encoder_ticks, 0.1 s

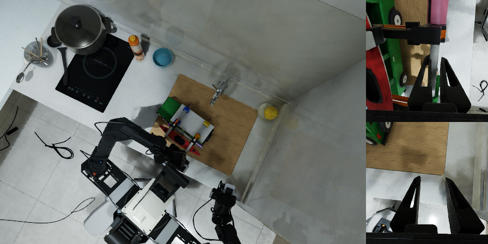R joints 50 59 -40 -1 -34 2, 297 -202 202, 67 25 -70, 34 -94 -1, 30. L joints -69 97 -82 45 36 31, 252 63 157, 25 -16 -95, -97 -7 -24, 9. Camera 237 8 1458, 12 10 -99, 65 -76 1
2616,2714,1598,2035,1665,2068,30,1269,3149,1116,2562,2458,2400,9

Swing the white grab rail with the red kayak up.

2616,2714,1598,2035,1665,2068,31,1271,3149,1111,2564,2458,2403,0
